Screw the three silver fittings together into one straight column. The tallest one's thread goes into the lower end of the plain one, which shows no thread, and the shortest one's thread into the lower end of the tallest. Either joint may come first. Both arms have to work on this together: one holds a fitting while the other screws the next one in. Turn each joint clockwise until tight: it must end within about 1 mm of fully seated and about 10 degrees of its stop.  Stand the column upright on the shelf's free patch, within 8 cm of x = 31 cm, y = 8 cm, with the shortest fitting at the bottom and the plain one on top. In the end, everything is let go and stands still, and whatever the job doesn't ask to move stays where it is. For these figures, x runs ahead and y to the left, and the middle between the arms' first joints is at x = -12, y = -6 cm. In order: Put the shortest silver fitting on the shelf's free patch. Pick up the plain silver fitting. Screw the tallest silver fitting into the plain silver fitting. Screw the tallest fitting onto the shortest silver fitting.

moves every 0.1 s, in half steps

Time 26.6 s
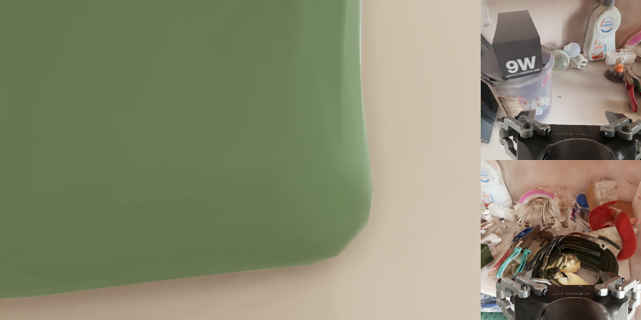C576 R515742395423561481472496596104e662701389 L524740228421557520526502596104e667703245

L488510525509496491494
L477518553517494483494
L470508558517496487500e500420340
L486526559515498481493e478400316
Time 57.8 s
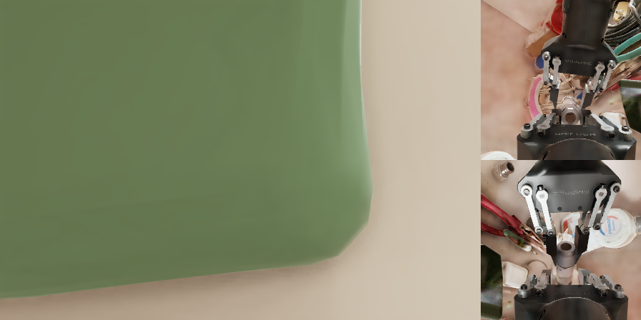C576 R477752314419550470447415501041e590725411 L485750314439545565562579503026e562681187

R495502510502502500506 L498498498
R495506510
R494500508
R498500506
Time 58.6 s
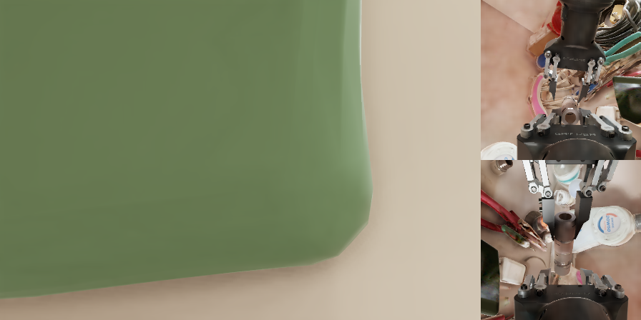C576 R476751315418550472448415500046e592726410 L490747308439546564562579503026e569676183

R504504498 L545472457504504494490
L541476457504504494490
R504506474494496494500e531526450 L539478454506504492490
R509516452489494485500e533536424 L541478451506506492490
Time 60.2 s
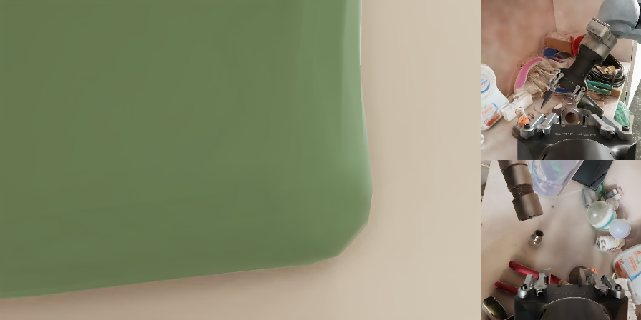C576 R484761291458567439412454510046e588736386 L515733278454543578588514545026e609647174

R510526475484490471500e464498494 L504500502547458425490
R510526473484490471500e460496499 L504500502547458427490
R510530475484490473500 L504498502549458427490e492492499
R512532467482490471500 L504500502549458427490e492490499
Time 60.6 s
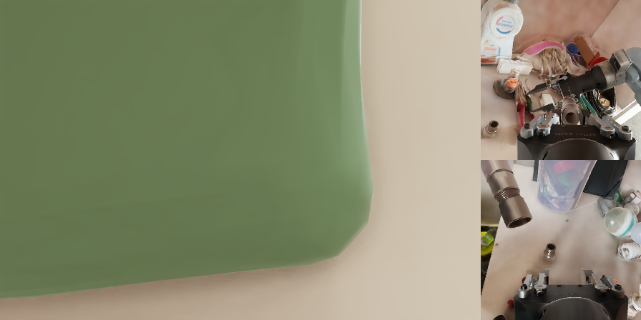C576 R487765283479565426403477508046e579735384 L514731278451541577552443563026e608646174

R512532467484492471500e465496490 L506502502544462431490
R505524480489496483500e471492510 L506502502527478458490
R505526488497496492500 L502498502516486475490
R509522479495496492500 L502498502516486475490
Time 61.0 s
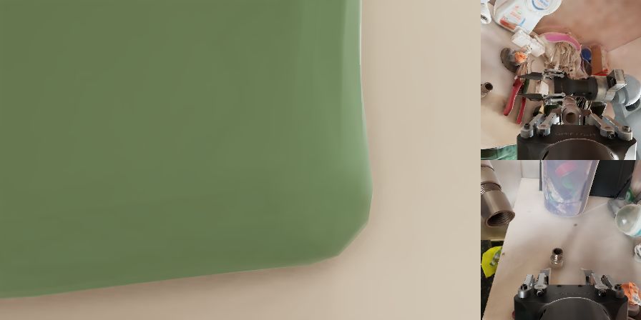C576 R488769279489561422401490506046e573733385 L514731278450541576519419556026e608646174

R510516475495496492500 L502498502515488477490
R509516481494496494500e486496503 L500498500513490481490
R507510484494496496500e483492511 L500498500511492487490
R505516492 L500498500509494489490
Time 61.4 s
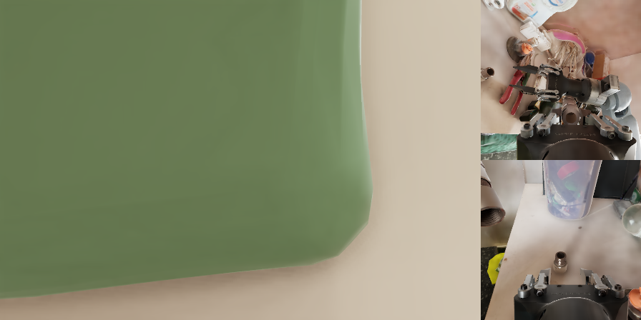C576 R489772275493559420400494504046e569732385 L514731278450541576504413549026e608646174

R505510486498498498500 L502500502507494488490
R507508484496498496500 L500500500507494488490
R507506484494498496500e490496503 L500496502509494489490
R507508488e487494509 L500496502506496492490
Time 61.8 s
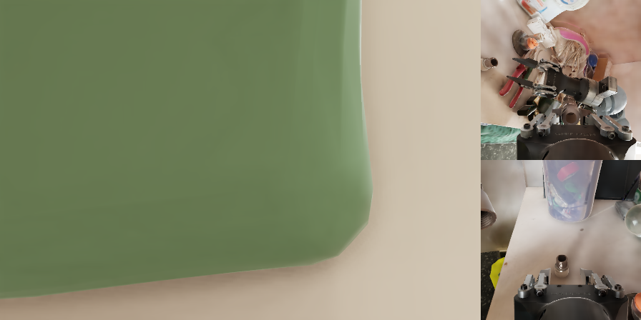C576 R489773273495558418400498504046e568732385 L514731278450541576495411545026e608646174

R506510496
R506502494
R504500494
R504500494
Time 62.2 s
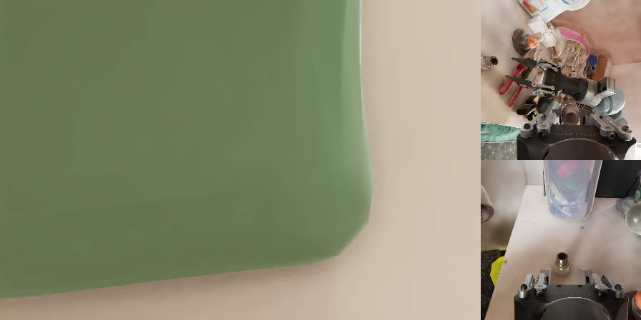C576 R489773273495558419400497504046e567731386 L514731278450541576494411544026e608646174

R504500494
R504502496
hold
hold
